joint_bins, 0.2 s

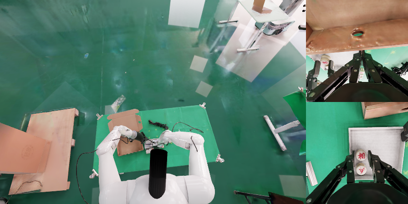R joints 92 -77 -89 79 -112 -63 66, 309 10 29, -2 28 -96, 100 1 -2, 32. L joints -91 69 79 -40 81 59 173, 410 56 25, 1 -45 -89, 100 2 0, 2. Camera 55 0 1442, 48 -2 -88, -7 -100 -2

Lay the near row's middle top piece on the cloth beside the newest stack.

128 128 128 129 128 128 129 75 128 128 128 128 128 128 128 0
